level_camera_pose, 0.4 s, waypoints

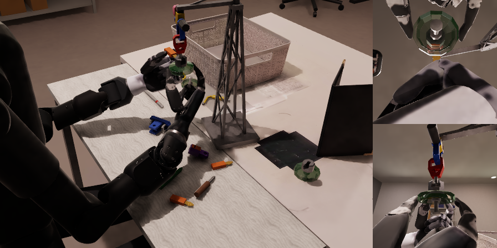R -19 460 879, -38 -71 59, 86 -3 51, 60, tips 6 82 173, 7 159 179, -12 101 122, -23 102 121, -37 101 123. L -48 438 935, 19 -90 -38, 89 -1 46, 14, tips 29 113 162, 31 153 166, 30 111 106, 50 114 101, 65 118 97. Camera 683, -1 58 82, 100 1 0
R495615470462429559586497551060t500500500i500500500m500500500r500500500l500500500 L488610484519410462589499546014t500500500i500500500m500500500r500500500l500500500

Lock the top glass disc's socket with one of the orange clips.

R495615470462429559586497551045 L489609482519409462589500545003
